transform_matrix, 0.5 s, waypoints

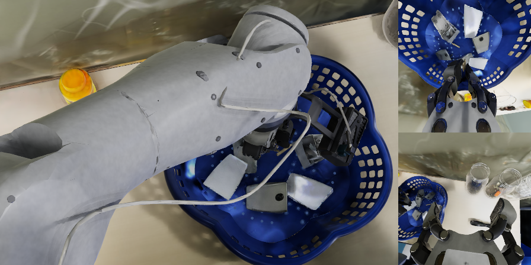R 457 -350 226, 79 20 -58, 26 -97 2, 121. L 407 -87 96, -7 -12 -99, -85 53 0, 4. Camera 185 35 918, 29 -4 -96, -13 -99 0
right matrix: 0.551 0.260 0.793 0.457 0.169 -0.965 0.199 -0.350 0.817 0.025 -0.576 0.226; gripper: 0.121
left matrix: -0.523 -0.849 -0.072 0.407 -0.840 0.528 -0.123 -0.087 0.143 -0.004 -0.990 0.096; gripper: 0.004

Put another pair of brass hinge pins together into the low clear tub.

left matrix: -0.145 -0.989 -0.021 0.385 -0.979 0.146 -0.141 0.099 0.143 0.001 -0.990 0.118; gripper: 0.000
